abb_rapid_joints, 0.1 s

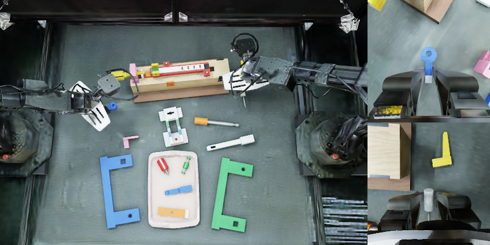R joints -31 2 40 -10 42 57, 179 -210 44, 16 3 -99, 17 -98 0, 14. L joints 15 -10 56 17 26 -37, 98 212 47, 20 -27 -94, -79 -62 0, 10. Camera -180 -17 993, 25 -1 -97, 1 -100 1
T_ROB_R: MoveAbsJ [-31.3,2.0,39.9,-9.8,41.6,56.6], vmax, fine, tool0;
T_ROB_R: g_MoveTo 14.0;
T_ROB_L: MoveAbsJ [15.4,-9.7,56.2,16.9,26.4,-37.0], vmax, fine, tool0;
T_ROB_L: g_MoveTo 9.8;

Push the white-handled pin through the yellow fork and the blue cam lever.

T_ROB_R: MoveAbsJ [-31.2,1.7,39.5,-9.8,41.5,56.1], vmax, fine, tool0;
T_ROB_R: g_MoveTo 0.0;
T_ROB_L: MoveAbsJ [15.2,-9.6,56.0,17.1,26.3,-36.9], vmax, fine, tool0;
T_ROB_L: g_MoveTo 0.0;
